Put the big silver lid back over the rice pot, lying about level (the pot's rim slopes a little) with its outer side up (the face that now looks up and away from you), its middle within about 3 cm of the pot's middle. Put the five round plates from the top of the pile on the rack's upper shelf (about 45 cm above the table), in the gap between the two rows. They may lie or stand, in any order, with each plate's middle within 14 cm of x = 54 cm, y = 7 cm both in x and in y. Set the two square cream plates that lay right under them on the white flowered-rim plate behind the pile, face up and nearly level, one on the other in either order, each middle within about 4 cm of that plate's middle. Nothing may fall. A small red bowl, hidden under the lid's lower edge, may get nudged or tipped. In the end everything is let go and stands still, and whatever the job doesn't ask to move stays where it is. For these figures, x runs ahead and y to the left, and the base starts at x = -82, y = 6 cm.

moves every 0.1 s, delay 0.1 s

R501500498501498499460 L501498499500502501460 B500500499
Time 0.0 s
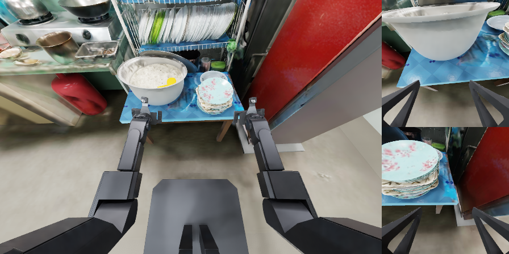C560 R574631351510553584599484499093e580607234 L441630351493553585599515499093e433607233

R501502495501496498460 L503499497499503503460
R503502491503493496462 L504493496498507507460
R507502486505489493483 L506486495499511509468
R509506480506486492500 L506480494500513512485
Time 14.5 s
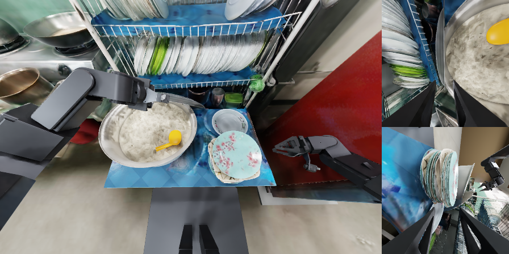C560 R599627295407537502463407499047e639560238 L464585336514579560481561423033e393561271

hold
R497501500
R494502499
R487506497501499501500
R480509495502498502500
R473512493502498503500e495506507
R469512492501498504500e495507508
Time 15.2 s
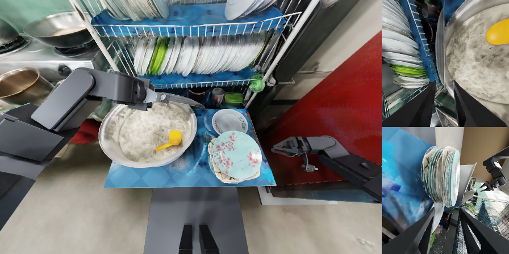C560 R596630295407537504463407497047e638561238 L464585336514579560481561423033e393561271

R477509493499497503500
R481501502502499503500
R481501502502500502500
R481502499
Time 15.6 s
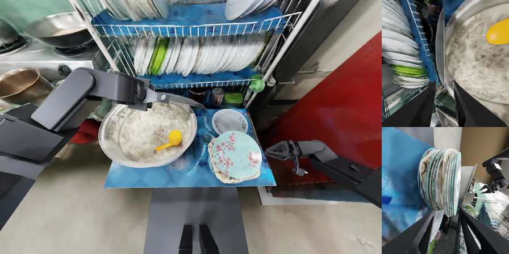C560 R590633293407535503464407496047e637563239 L464585336514579560481561423033e393561271

R483501498501498503500
R484502498e498502506
R485502498e498501506
R486501499
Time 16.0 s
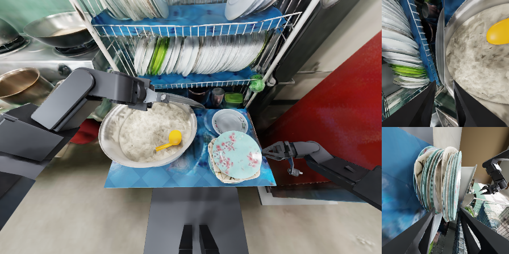C560 R586634291406534502466406496047e636563240 L464585336514579560481561423033e393561271

R490497503
R491497502
R491499501
R492499500
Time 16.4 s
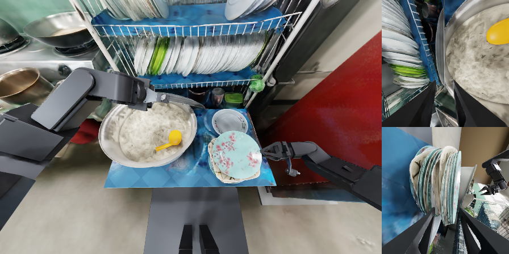C560 R584634292406534503466406496047e636563240 L464585336514579560481561423033e393561271

R493499501
R493498501
R493499500
R494498500
R494499500
R495499501
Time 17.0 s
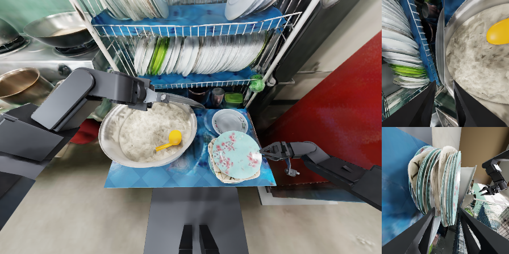C560 R583634292406534502466406495047e636563240 L464585336514579560481561423033e393561271

R496499501
R497499501
hold
hold
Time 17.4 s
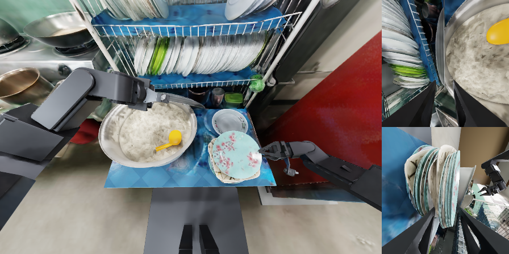C560 R583633292406533502467406495047e636564240 L464585336514579560481561423033e393561271

hold
R500500500500501499467
R501499500500501499467
R504494498500500500480
R505491499
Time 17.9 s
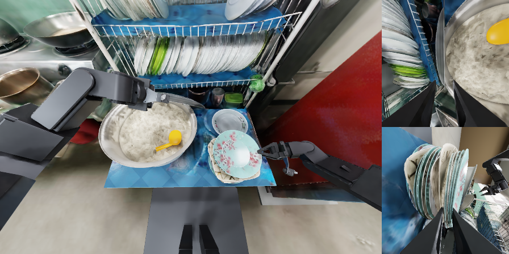C560 R582634293406534502466406496017e636563240 L464585336514579560481561423033e393561271

R510488500
R514487500
R514489500
R511491501
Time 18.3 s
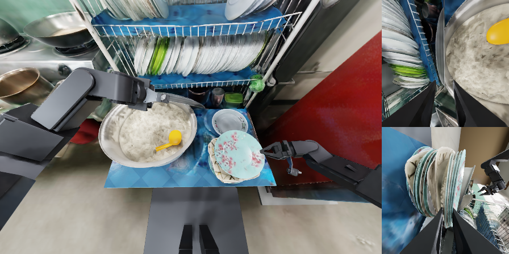C560 R586631292406534502466406496017e638561240 L464585336514579560481561423033e393561271

R509492501
R508494501
R509495502
R509495502
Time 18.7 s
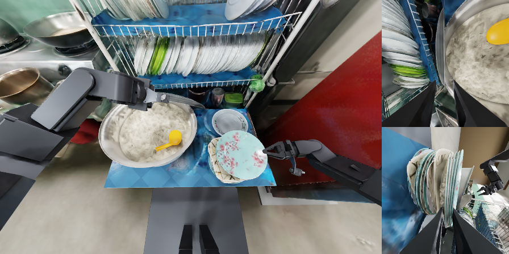C560 R586630292406533501467406496018e638560240 L464585336514579560481561423033e393561271

R509496502
R509496502
R509496503
R509496503
R509496503
R509497502
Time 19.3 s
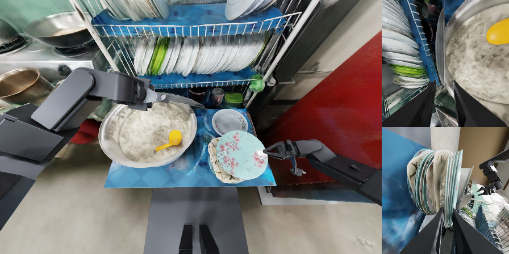C560 R587629292406533501467406496018e638560240 L464585336514579560481561423033e393561271

R507497503
R504498503
R502499502
R501499501
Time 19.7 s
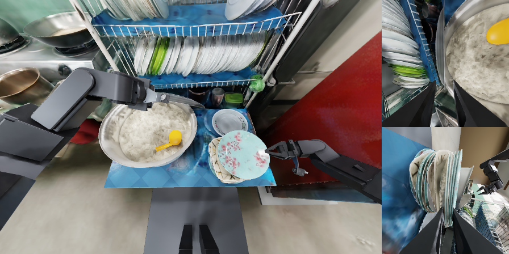C560 R588629292406534502466406496018e639559240 L464585336514579560481561423033e393561271

hold
hold
R501505501500500500527
R501510501500500500527
R497514500499500500516
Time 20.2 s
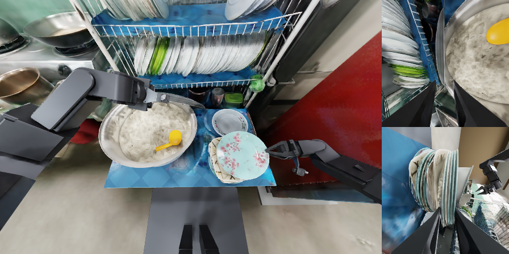C560 R590630292406534503466406495043e638560240 L464585336514579560481561423033e393561271

R491514500
R486510500
R486507500
R486505499
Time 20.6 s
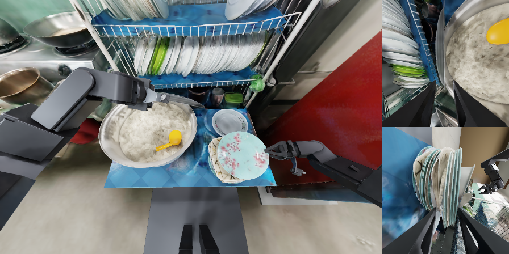C560 R589632293406534504466406495043e637561240 L464585336514579560481561423033e393561271

R484504498
R482504497
R482503496
R485504496
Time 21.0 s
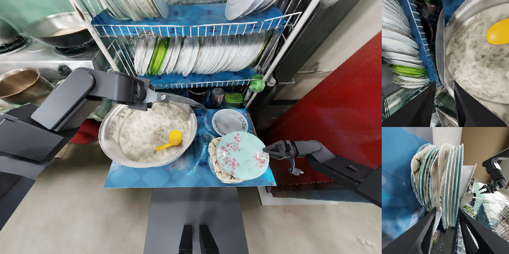C560 R587632294406534505465406495043e637562240 L464585336514579560481561423033e393561271

R487504496
R489505496
R489504496
R489505496
R489505495
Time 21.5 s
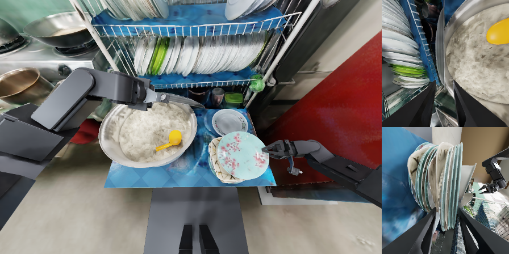C560 R585632294406534504466406495043e637562240 L464585336514579560481561423033e393561271

R491503496
R496502497
hold
hold
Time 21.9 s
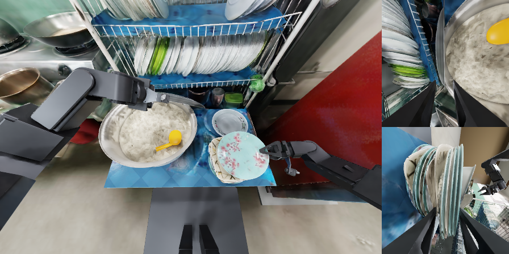C560 R583633293406533503467406495043e637563240 L464585336514579560481561423033e393561271

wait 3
R500500500500500499460
R500499500500501499460
R500497500500501500471
R500495501501500501481
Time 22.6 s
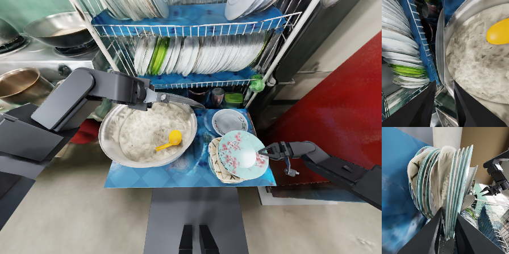C560 R583635292406535502465407497020e637563240 L464585336514579560481561423033e393561271

R499488502501500501481
R499483503501500501481
R499472503501500502490
R500467503500500501490
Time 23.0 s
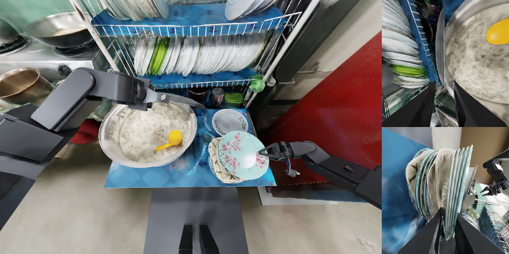C560 R583632292406535501465406499020e638560240 L464585336514579560481561423033e393561271

R499463502
R498463501500499501490
R496468502
R496473502
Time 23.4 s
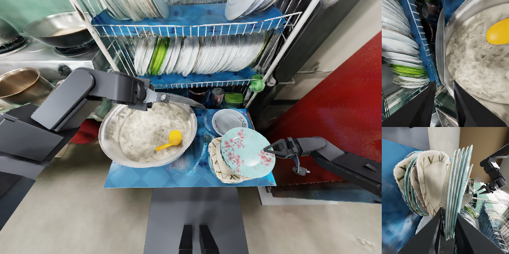C560 R583621291407536500464407502020e642552238 L464585336514579560481561423033e393561271

R497481504502500502490
R498486504
R500490505
R500490504
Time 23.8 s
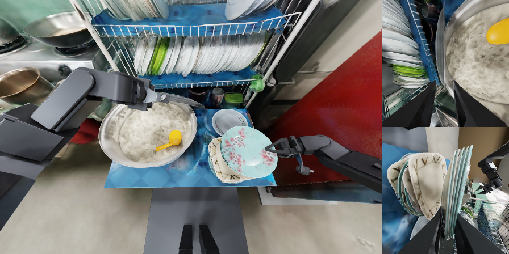C560 R583620291406535500465407503020e643550238 L464585336514579560481561423033e393561271

R500490504
R500490505
R500492504
R500495503
R500497502
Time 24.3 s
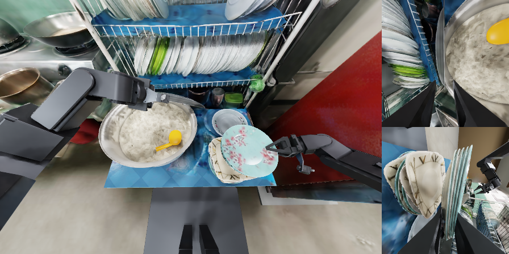C560 R583618292406535500465406501020e643549238 L464585336514579560481561423033e393561271

R500498501
hold
hold
hold
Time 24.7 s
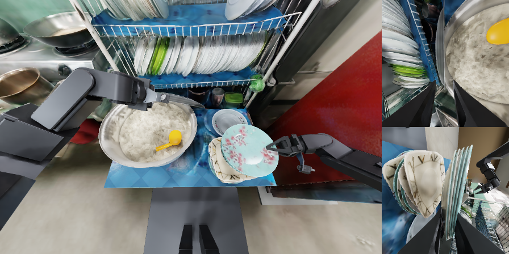C560 R583617292406535501465406501020e644548238 L464585336514579560481561423033e393561271

hold
R499494503500502500490
R498489507500503500490
R495476513501505500490
R492466518501508500490
R489451525502510501490
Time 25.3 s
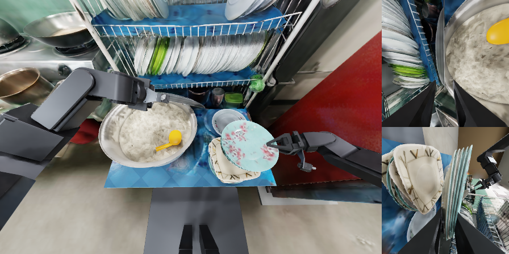C560 R582611297407535510465407507020e645544237 L464585336514579560481561423033e393561271

R487443529503510501490
R485440530504510501490
R484440529504511501490
R484442528503511501490
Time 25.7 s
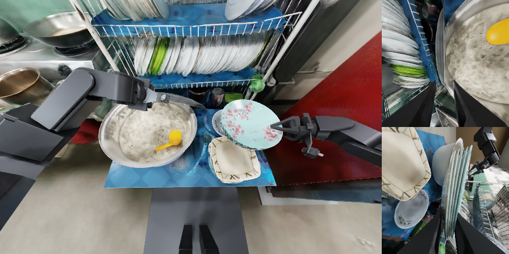C560 R578589310411536530467407515020e648532236 L464585336514579560481561423033e393561271

R485441528503510501490
R483440529505510501490
R482440529505510500490
R478441528505510501490
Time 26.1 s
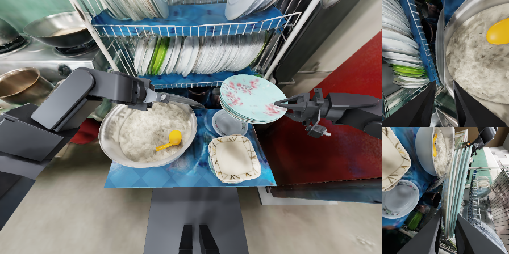C560 R574570321419537545470407521020e649527237 L464585336514579560481561423033e393561271

R475441528506511501490
R470441528506510502490
R465441527506509503490
R465439528507509503490
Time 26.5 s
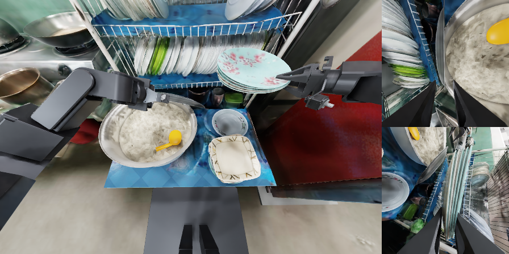C560 R564552331429537559474407526020e647531244 L464585336514579560481561423033e393561271

R467438529507510503490
R470441533507511503490e478522554
R470445536507510502490e473518560
R472458537505509503490
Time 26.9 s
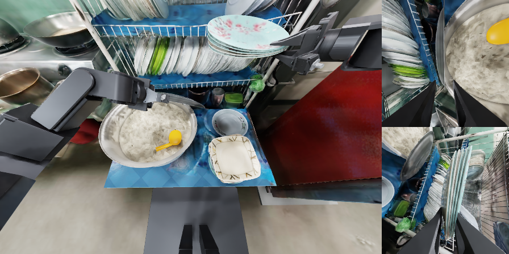C560 R554537340438536570477407527020e641537259 L464585336514579560481561423033e393561271

R477469538504508503490
R483481537502508502490
R484492540500508501490
R482492540500508501490
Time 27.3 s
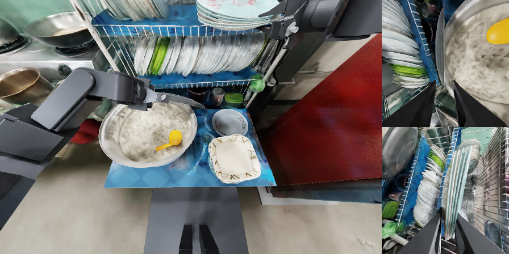C560 R546530352445533577481406526020e631540276 L464585336514579560481561423033e393561271

R480491541501507501490
R486491530502505501490
R487492530501506501490
R486492534501507500490
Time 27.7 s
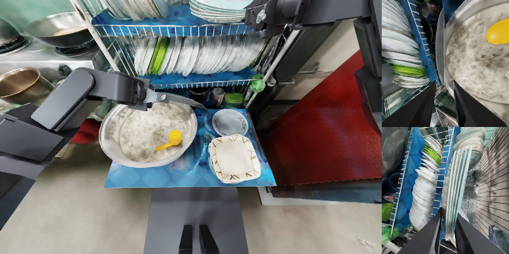C560 R540530363452533581483406529020e621541288 L464585336514579560481561423033e393561271

R480490541501508501490
R485490530501505501490
R485491528501505500490
R485490534502507499490
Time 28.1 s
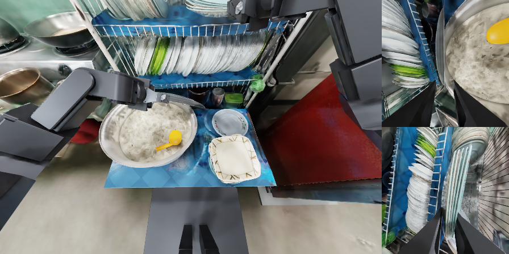C560 R534530374458534584485406530020e612540296 L464585336514579560481561423033e393561271

R479488541502508500490
R484490528502505501490
R484490527501504500490
R485491533502506499490
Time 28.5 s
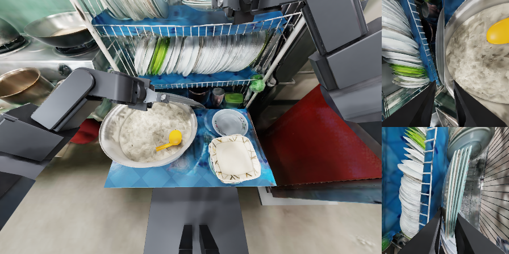C560 R529529383462534586487406531020e604539301 L464585336514579560481561423033e393561271

R481489540502508499490
R485490525501504500490
R486491525501503499490
R487491532502504499490
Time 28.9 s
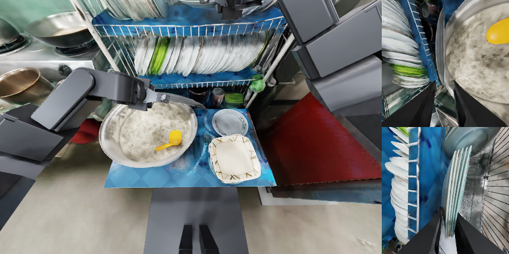C560 R524530396469534589490406533020e594535307 L464585336514579560481561423033e393561271

R486490537502505499490
R484492535
R485494534501502498490
R490495530500503498490
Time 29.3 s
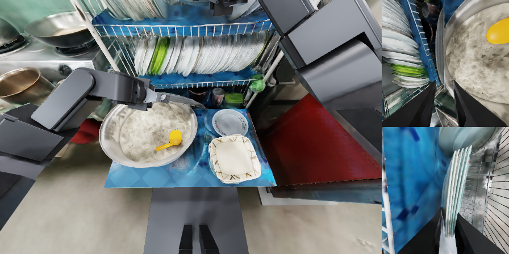C560 R520532407471535589491406534020e587531311 L464585336514579560481561423033e393561271

R493497525500503498490
R495498520501502498490
R495498517501501497490
R494493511501501497490
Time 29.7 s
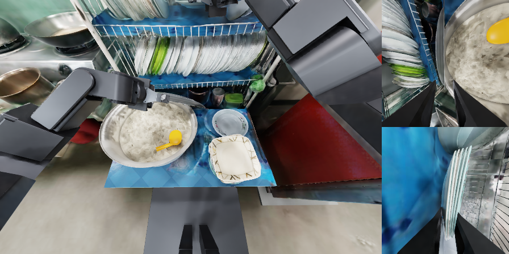C560 R519537414473538588492408537020e581528313 L464585336514579560481561423033e393561271

R494490507501501497490
R494488505502500498490
R494489504502500498490
R494491503502500498490
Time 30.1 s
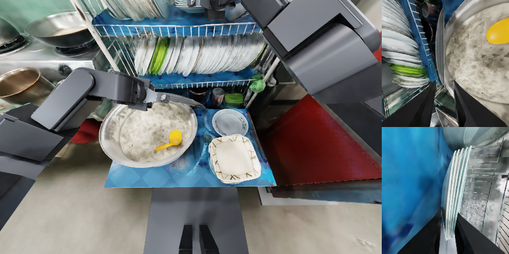C560 R519539415475541588492409540020e578527314 L464585336514579560481561423033e393561271

R493491503502500497490
R494494503501500497490
R494496502501500497490
R495496502
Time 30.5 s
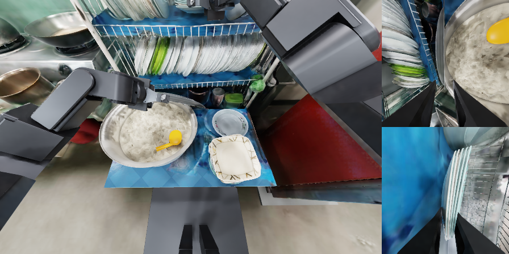C560 R519539416475541588491409540020e578527314 L464585336514579560481561423033e393561271

R495496502
R495496502
R495496502501499497490
R495496502501499497490
R496495501
R497496500
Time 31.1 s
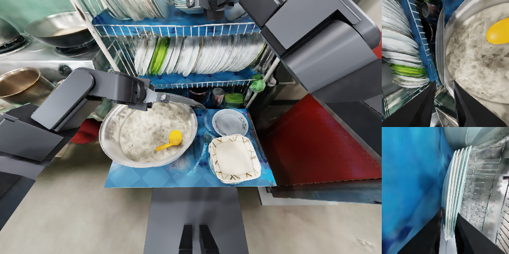C560 R518539416475541588489409540020e577526314 L464585336514579560481561423033e393561271

R498496500
R499496500
R499496500
R499496500
R500496501
R500498501500500500515 L501502502
R500499501499501500515 L501505504
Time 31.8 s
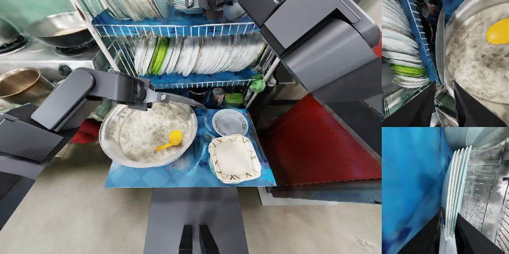C560 R517539416475541588489409540020e576525314 L464585336515579560481562424033e393561271

R500502501498501499514 L501512510
R500514500494500499500 L503519514
R502527500491500498500 L504525517499499499500
R506530502490502498500 L504527514
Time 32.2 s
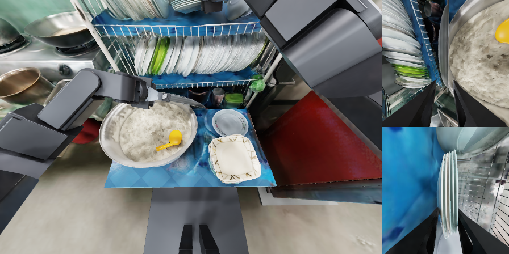C560 R515535416474543587487410541034e574522315 L465589343515576563481565427033e395563272

R507527502492502498500 L502524507496499500500
R506525501493501498514 L502521506497499500500
R506525501492501498514 L502518507
R505525501492502498508 L502519505
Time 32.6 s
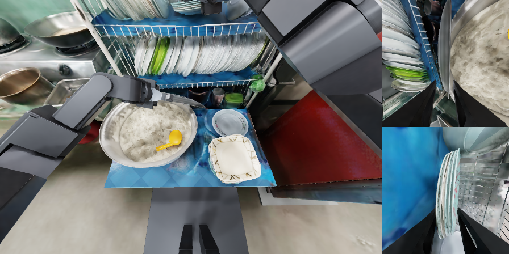C560 R516538417475548584485412545048e572520315 L466593346515576563481565426033e397565273

R504522500494502499500 L502517502497499501500
R504522499494501499500 L502515502
R505524499493501499500 L502515502
R505523500493501498500 L502515503
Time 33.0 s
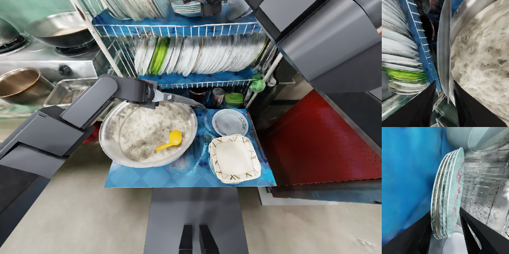C560 R515539417476551583485414549048e570518316 L466596348514577562481564426033e399566274

R505522500494501499500 L501514502
R505522500494501499500 L501512501
R506524499494501499500 L501512501
R507522499495502498500 L501510501
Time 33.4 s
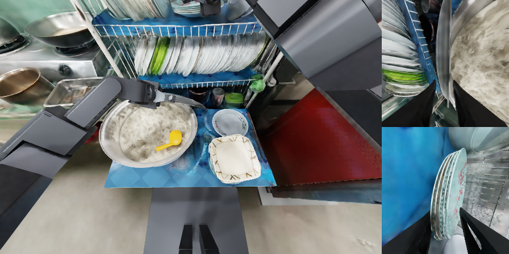C560 R515540418476553581485415551048e568517316 L466598349514577562482564425033e399566274

R506521499496501498500 L502509499
R506520499496501499500 L502507498
R506520498496501499500 L501507498
R505518499496501499500 L501507498
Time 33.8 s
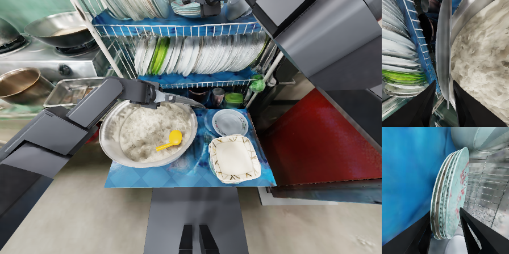C560 R515541418477554581484416552048e568517316 L467598349514577562482564425033e399566275

R504516499 L501507498
R503510499 L501506499
R500505499 L501504499
L500502499
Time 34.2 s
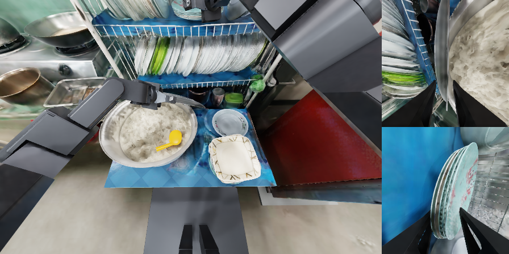C560 R516545417478557579484418554048e568518316 L467600349514578561482563424033e400567275

hold
hold
hold
hold
R500499499 L499500500500500500467
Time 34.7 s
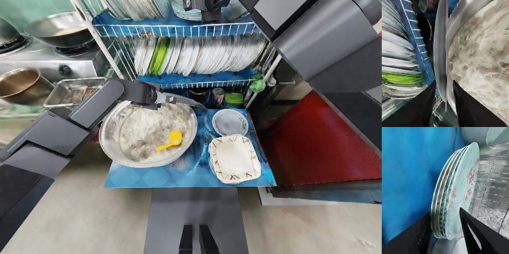C560 R516545417478557579484418554048e568518316 L467600349514578561482563424033e400567275

R500498498 L499500500500501500467
R502499495498500500500 L498500500500500500480
R502499493 L498499500
R504497492498500500500 L498496498
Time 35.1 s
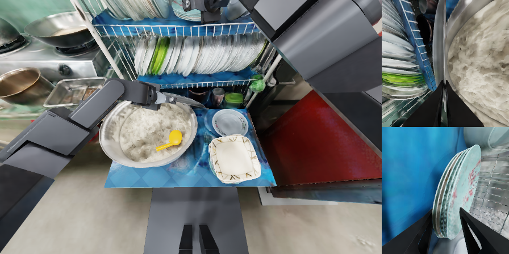C560 R515545416478558578483419556048e568518316 L467600349515578561481563424005e400567275

R508499491496501500500 L497493497
R509498490496501500500 L497486492
R508496490496500500500 L498480488
R508489487 L497471481
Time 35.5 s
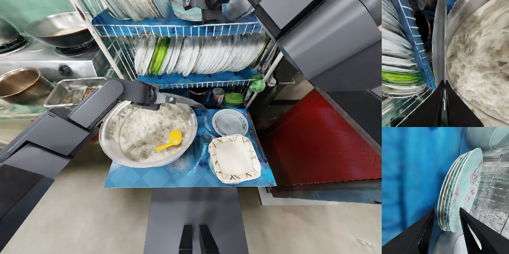C560 R517544411479563574482423561048e571518315 L465599347512579560483561423003e399566274

R510484486498501500500 L498467477501503499498
R509477480 L497465476501503498498
R510475476499500501500 L496465476502503499498
R510475472 L494465477503502500497
